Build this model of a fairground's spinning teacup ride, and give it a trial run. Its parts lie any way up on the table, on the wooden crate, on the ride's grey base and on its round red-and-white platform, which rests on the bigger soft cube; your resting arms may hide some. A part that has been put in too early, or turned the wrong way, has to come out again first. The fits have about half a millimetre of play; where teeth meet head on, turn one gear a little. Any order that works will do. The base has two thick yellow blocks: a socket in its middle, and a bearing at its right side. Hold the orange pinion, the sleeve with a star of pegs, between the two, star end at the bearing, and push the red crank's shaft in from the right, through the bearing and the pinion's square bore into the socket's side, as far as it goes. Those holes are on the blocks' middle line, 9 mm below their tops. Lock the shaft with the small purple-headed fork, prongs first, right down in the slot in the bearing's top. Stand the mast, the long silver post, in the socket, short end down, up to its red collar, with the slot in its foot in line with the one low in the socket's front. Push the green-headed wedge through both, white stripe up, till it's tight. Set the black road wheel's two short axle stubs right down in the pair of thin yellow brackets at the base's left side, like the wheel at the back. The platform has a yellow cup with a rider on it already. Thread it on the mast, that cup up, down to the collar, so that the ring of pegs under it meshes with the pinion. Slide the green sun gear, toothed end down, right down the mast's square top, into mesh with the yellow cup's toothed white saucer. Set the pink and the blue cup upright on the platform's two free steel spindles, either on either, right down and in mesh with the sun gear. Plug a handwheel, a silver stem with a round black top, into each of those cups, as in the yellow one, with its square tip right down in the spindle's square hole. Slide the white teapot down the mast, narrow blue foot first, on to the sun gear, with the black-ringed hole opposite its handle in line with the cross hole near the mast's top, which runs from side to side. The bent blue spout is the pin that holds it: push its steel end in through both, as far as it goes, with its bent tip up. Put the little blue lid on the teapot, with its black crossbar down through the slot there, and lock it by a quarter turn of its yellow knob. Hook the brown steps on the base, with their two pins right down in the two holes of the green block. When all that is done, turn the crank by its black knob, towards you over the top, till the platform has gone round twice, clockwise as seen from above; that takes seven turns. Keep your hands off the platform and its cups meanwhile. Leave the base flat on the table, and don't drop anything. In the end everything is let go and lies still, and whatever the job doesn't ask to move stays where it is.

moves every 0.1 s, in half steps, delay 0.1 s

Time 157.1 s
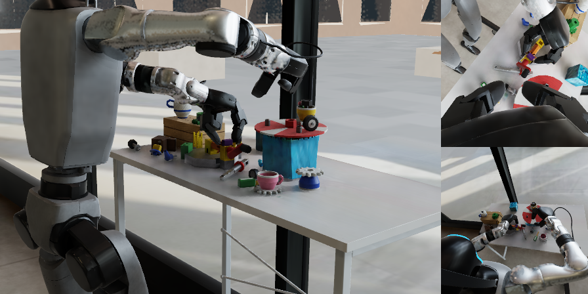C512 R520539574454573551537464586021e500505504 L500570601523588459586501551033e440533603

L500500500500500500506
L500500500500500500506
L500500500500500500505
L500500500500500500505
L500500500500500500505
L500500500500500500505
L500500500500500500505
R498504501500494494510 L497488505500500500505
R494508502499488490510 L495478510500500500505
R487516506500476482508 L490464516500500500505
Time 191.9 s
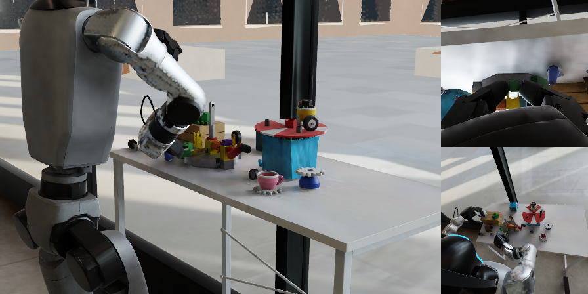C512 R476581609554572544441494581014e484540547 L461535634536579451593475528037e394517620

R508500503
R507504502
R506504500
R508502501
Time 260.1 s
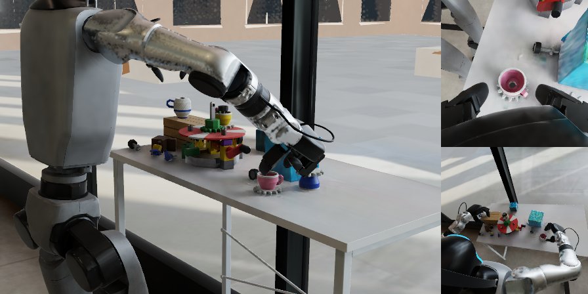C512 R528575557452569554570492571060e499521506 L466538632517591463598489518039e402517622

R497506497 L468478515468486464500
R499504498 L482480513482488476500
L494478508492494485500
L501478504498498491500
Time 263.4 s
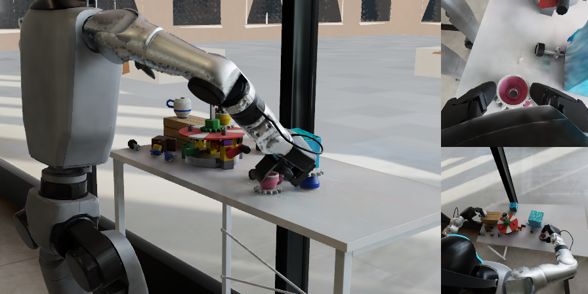C512 R525580561452569555570492571041e499524508 L460536634536579450593475528039e394518620

R497502500
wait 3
R499488498
R499474498
R487454509500496503490
R481436524501490504490
R467424550494484505490
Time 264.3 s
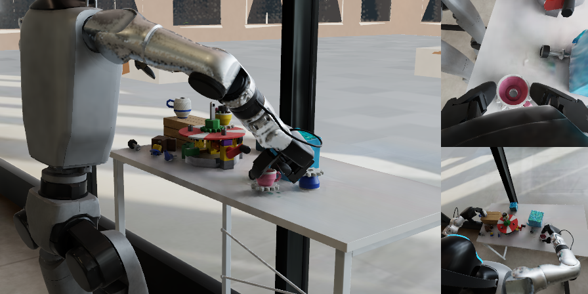C512 R523577560450570551569497573041e499521507 L460536634536579450593475528039e394518620

R453420568488482508490
R449418590483486505490
R452420600480492502490
R460426606487500498490
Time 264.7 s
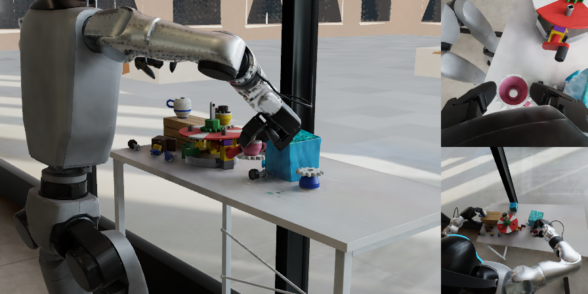C512 R515564573443572539561505579041e502515511 L460536634536579450593475528039e394518620

R469434604495506497490
R473444600505508496490
R476450600513508497490
R483460592517504495490
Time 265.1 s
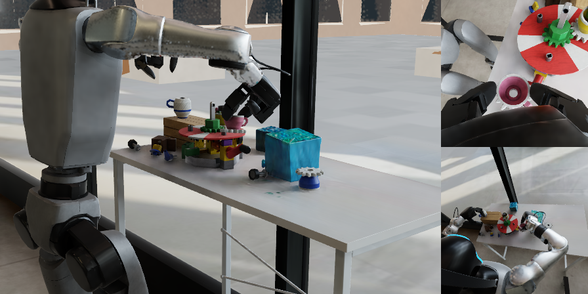C512 R507555591442574535560509580041e504513526 L460536634536579450593475528039e394518620

R483466590521500497490
R486476581524494495490e487520549
R486482576527490492490e486524542
R496492556525490489490
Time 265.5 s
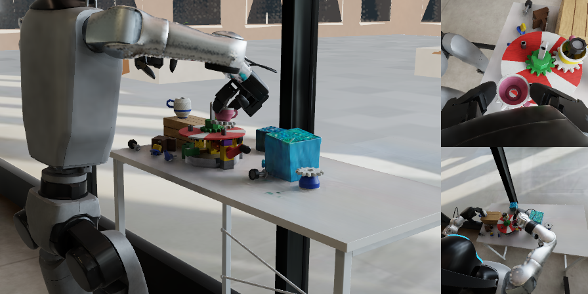C512 R502554604441570540559504581041e503516537 L460536634536579450593475528039e394518620

R500504537518494490490
R506508522512496492490
R505508514509498495490
R505498512509498495490
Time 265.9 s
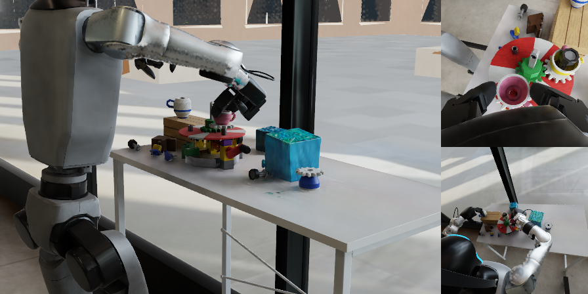C512 R502558609441569542557497582041e501520540 L460536634536579450593475528039e394518620

R502490511509498495490
R501486510506498495490
R501486510505500496490
R501486510505498496490
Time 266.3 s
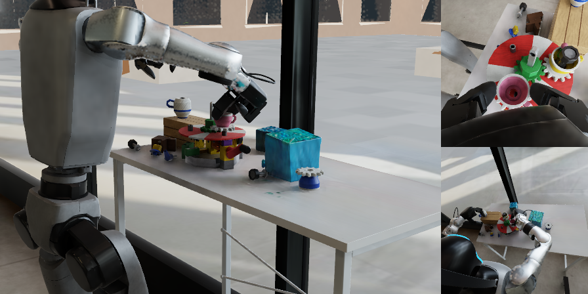C512 R502558609442569543556496583041e501521540 L460536634536579450593475528039e394518620

R501486510505498496490
R501488507505498496490
R500490506
R501492504
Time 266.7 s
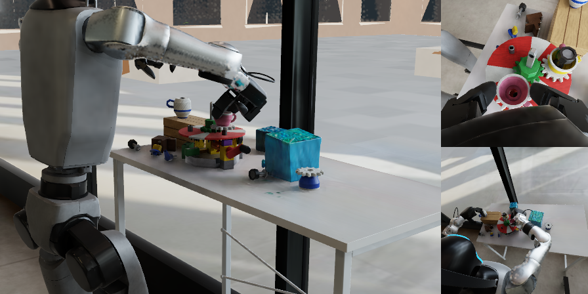C512 R502557610442569543556495583041e501521540 L460536634536579450593475528039e394518620

R500494503
R500496503
hold
hold
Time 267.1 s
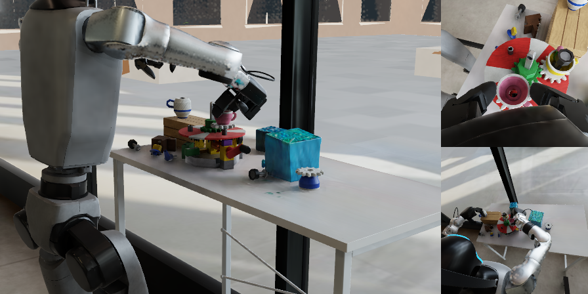C512 R502557610443569544556494583041e501520540 L460536634536579450593475528039e394518620

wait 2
R503500500500492500490
R507500499500484500490
R506502498499486498490
R507504496499494498490
R503504497
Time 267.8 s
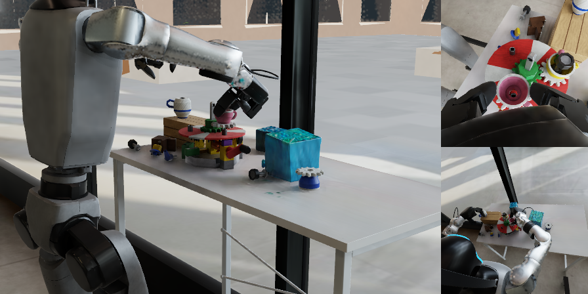C512 R502556610440569540550493587041e501520540 L460536634536579450593475528039e394518620

R503502497
R503502497
R503502497
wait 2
R503504497
R502504496
R500506497
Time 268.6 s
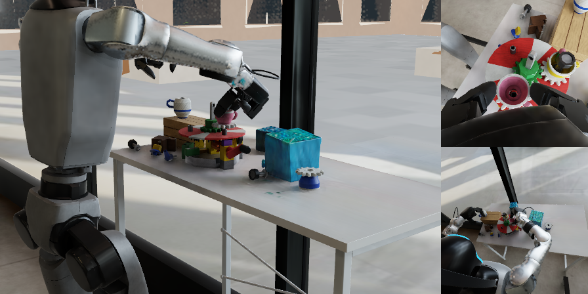C512 R503556610440569540550493587041e501520540 L460536634536579450593475528039e394518620

R499508498
R497512500
R497512500
R498512501
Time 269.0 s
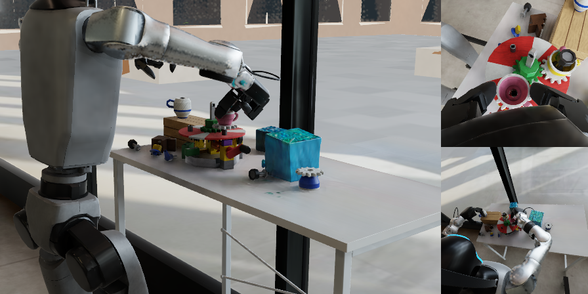C512 R503557610440570540550493586041e501520540 L460536634536579450593475528039e394518620

R497510500
R497510500
R497512500
R497512500
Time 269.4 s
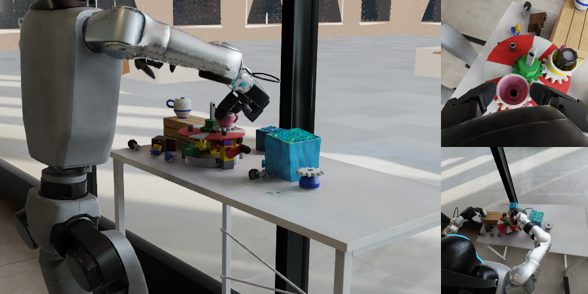C512 R503558610440569540550493587041e501521540 L460536634536579450593475528039e394518620

R499514498
R499516498
R499520498
R499516498
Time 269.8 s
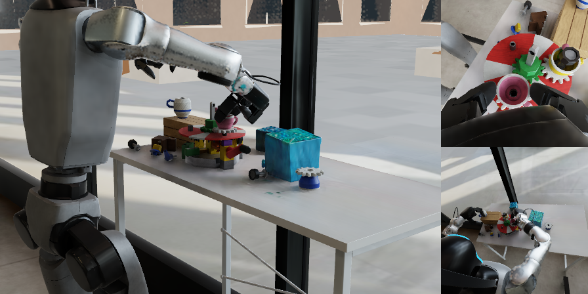C512 R503560610440569540550493587041e500521540 L460536634536579450593475528039e394518620

R499510498
R499508498
R499508498
R499506498
R499506498
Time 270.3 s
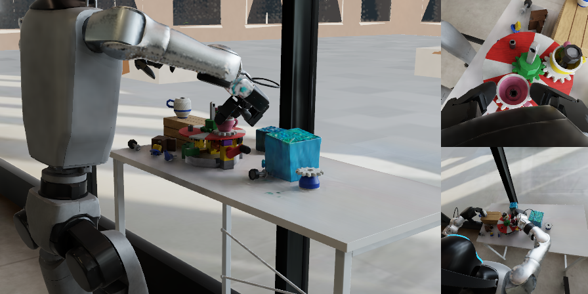C512 R503561610440569540550493587041e500522540 L460536634536579450593475528039e394518620

R499504498
hold
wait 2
R500502500500500500527
R500502500500500500527
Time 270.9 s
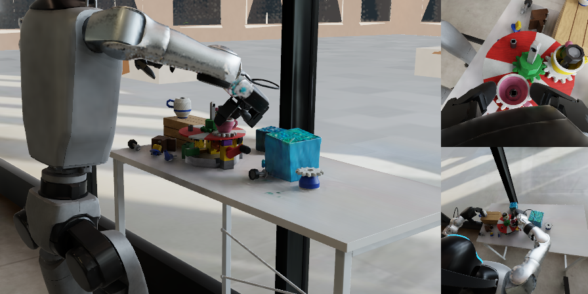C512 R503561610440569540550493587041e500522540 L460536634536579450593475528039e394518620

R500500500500500500523
R498498501500500500514
R498498501500500500510
R498498501500500500507
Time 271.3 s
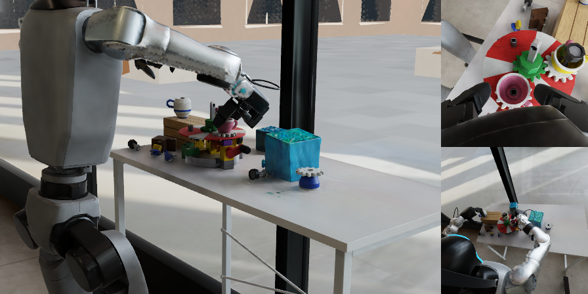C512 R503562610440570540550493586055e500523540 L460536634536579450593475528039e394518620

R498498501500500500506
R498498501500500500505
R498498501500500500505
R498498501501498502505
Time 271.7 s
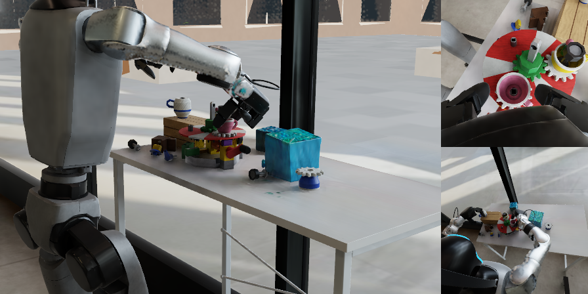C512 R503562610440570540550494586057e500523540 L460536634536579450593475528039e394518620

hold
hold
hold
hold
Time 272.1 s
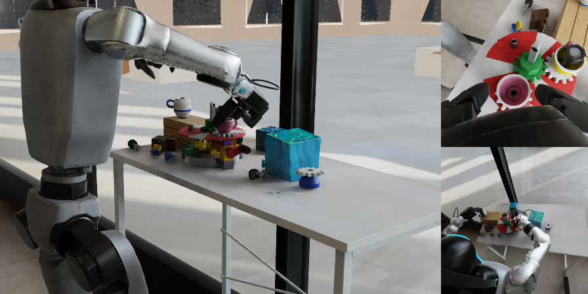C512 R502562610440569540549493587058e500522540 L460536634536579450593475528039e394518620

hold
hold
R507490496
R516482491
R528466483499502498500
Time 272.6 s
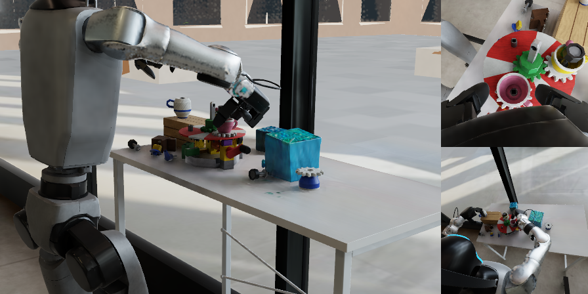C512 R503561609440569539550494587058e500522540 L460536634536579450593475528039e394518620

R534456481499504498500
R552452468492516488517
R565456459487526479517
R582470436478534463514
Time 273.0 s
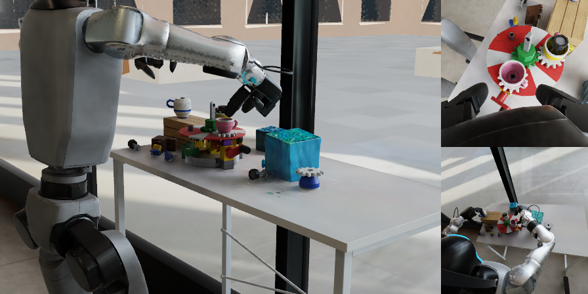C512 R511554605445573541554493584062e502517536 L460536634536579450593475528039e394518620

R592484422472534453510
R600504410467534444507
R600514407466530442506
R594528413468526448505
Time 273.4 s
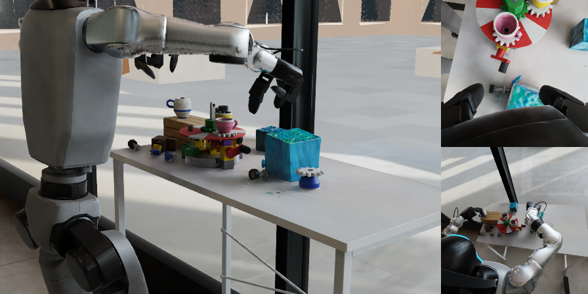C512 R528551592475590536567489573069e504512531 L460536634536579450593475528039e394518620

R588534418469522453505
R574546430471520464505
R568556429471520473505
R552560438476516484500e494540502
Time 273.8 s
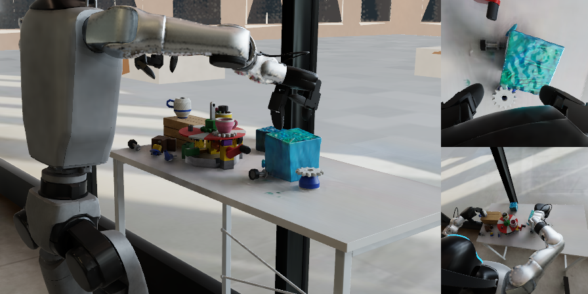C512 R542559579502598520573485567070e504514529 L460536634536579450593475528039e394518620

R540560446479514492500e493540504
R528552457485512498500
R521544463487512498500
R515540466490510501500
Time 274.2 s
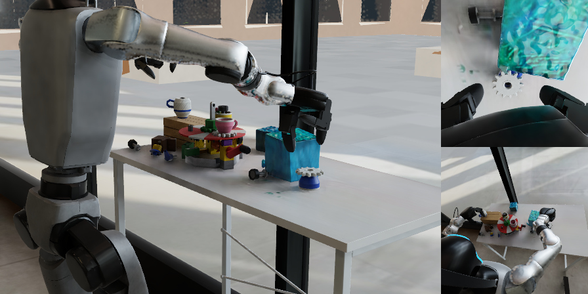C512 R546569572505599511577489564071e503519530 L460536634536579450593475528039e394518620

R511538470490508501500
R509522476493504501500
R507512483494502500500
R505506488
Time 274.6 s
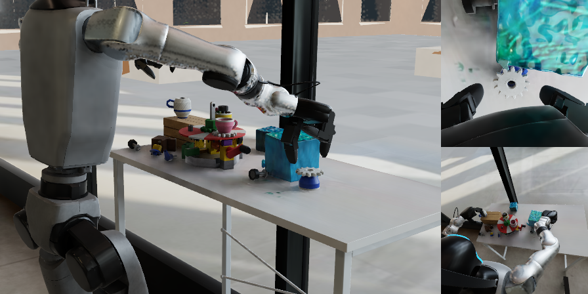C512 R547573569503600508579493561071e502522531 L460536634536579450593475528039e394518620

R505506488495502497500
R504506489
R502506487
R504504489
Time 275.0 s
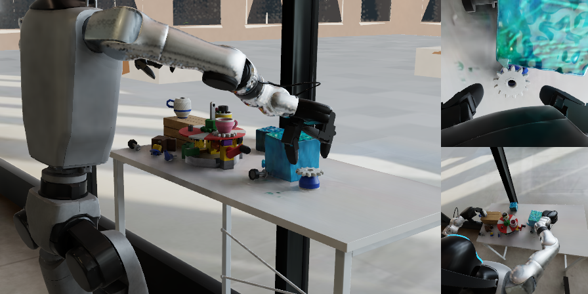C512 R548574568504600507579493561071e502522531 L460536634536579450593475528039e394518620

R502502493
hold
hold
hold
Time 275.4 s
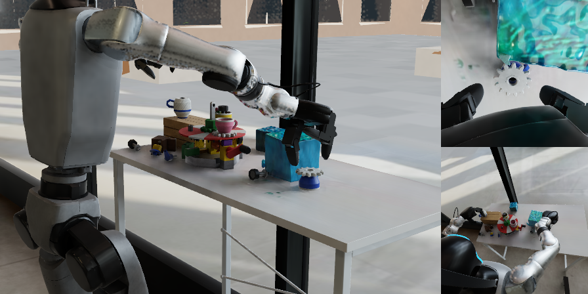C512 R548574568505600506579493561071e502522531 L460536634536579450593475528039e394518620

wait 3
R500508500
R500516503
R500522503
R500522503
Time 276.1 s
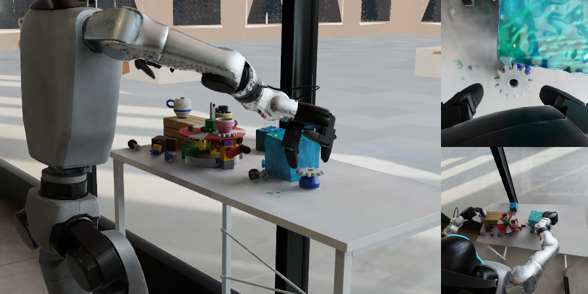C512 R548577568504600505579493561071e502523532 L460536634536579450593475528039e394518620

R501514502
R501512504
R501512504501498502500
R500514506
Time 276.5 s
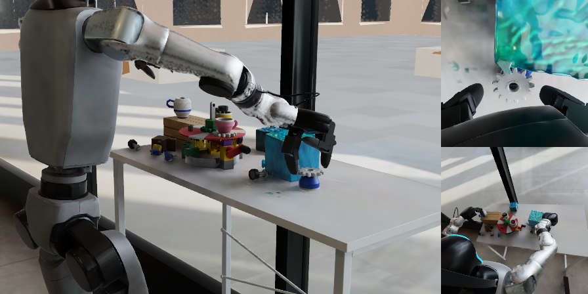C512 R548579567505600505579493561071e501525533 L460536634536579450593475528039e394518620

R500514503
R500514503
R500508503
R503502503
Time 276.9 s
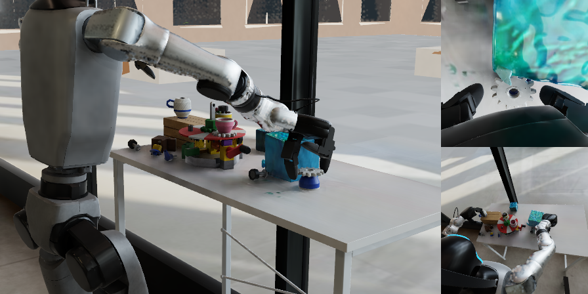C512 R547582568504600505579494561071e500527534 L460536634536579450593475528039e394518620

R501500502502500499460
R500500503502500499460
R500500503501500502460
R498500501501500502460
